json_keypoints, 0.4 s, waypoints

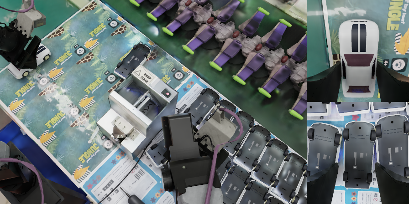R 322 27 61, 53 3 -85, 3 -100 -2, 61. L 234 577 29, 45 -2 -89, 0 -100 2, 52. Camera 150 -3 758, 29 27 -92, 68 -74 0
{"right": {"points": [258.0, 23.1, 162.5, 320.6, 67.6, 61.8, 322.6, -13.4, 59.9]}, "left": {"points": [180.3, 579.0, 136.3, 234.1, 541.2, 29.7, 233.8, 613.3, 28.3]}}

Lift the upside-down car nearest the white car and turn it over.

{"right": {"points": [255.2, 28.2, 145.1, 313.7, 70.0, 40.8, 317.2, -11.1, 41.8]}, "left": {"points": [180.3, 578.9, 136.4, 234.1, 548.8, 29.6, 233.9, 605.7, 28.6]}}
